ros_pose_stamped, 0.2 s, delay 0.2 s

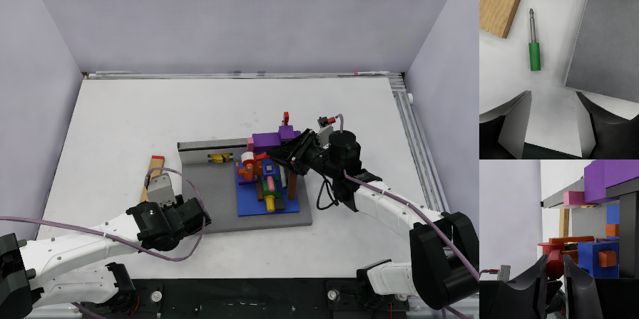R 318 -80 182, 63 71 -30, -1 -38 -92, 16. L 160 183 85, 60 17 -78, 31 -95 3, 48. Camera -168 9 954, 52 0 -86, -1 -100 0
right_pose: {position: {x: 0.3180, y: -0.0800, z: 0.1816}, orientation: {x: -0.783, y: 0.190, z: -0.278, w: 0.522}}
right_gripper: {position: 0.0161}
left_pose: {position: {x: 0.1599, y: 0.1833, z: 0.0846}, orientation: {x: -0.932, y: -0.151, z: -0.328, w: 0.039}}
left_gripper: {position: 0.0476}

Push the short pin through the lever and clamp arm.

right_pose: {position: {x: 0.3179, y: -0.0800, z: 0.1816}, orientation: {x: -0.783, y: 0.191, z: -0.278, w: 0.522}}
right_gripper: {position: 0.0000}
left_pose: {position: {x: 0.1551, y: 0.2000, z: 0.0740}, orientation: {x: -0.907, y: -0.168, z: -0.380, w: 0.071}}
